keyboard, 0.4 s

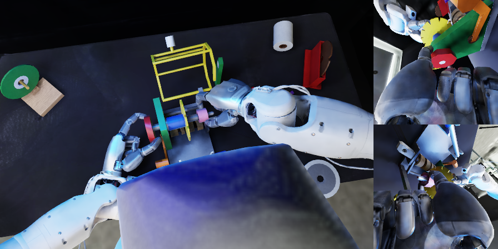R 52 691 210, -32 94 -12, 33 0 -94, 31, tips -48 -74 201, -46 -117 202, -26 -75 100, -5 -78 94, 13 -85 83. L -98 700 165, 85 13 51, -52 24 82, 69, tips -52 59 199, -54 142 200, -25 76 99, -4 78 94, 15 84 84. Camera 814, 0 97 26, 100 0 0

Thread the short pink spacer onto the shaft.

R> a33 s9 x31 L> x11
